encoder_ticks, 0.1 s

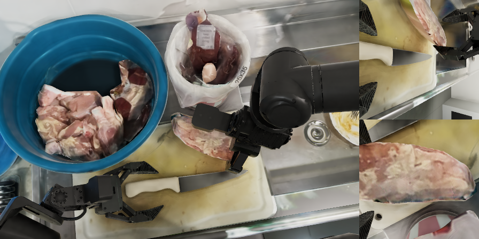R joints -80 -37 107 -108 -97 60 -32, 343 -128 39, 14 3 -99, 89 -45 11, 95. L joints 9 42 -25 -99 4 -7 -56, 261 69 31, 0 -87 -50, -100 0 -1, 78. Camera 167 42 854, 30 -5 -95, -17 -99 0
1143,1630,3268,821,949,2733,1685,95,2152,2525,1762,924,2094,1970,1411,78

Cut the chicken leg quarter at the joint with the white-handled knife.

1149,1634,3272,830,960,2728,1696,94,2148,2520,1758,937,2091,1963,1411,78
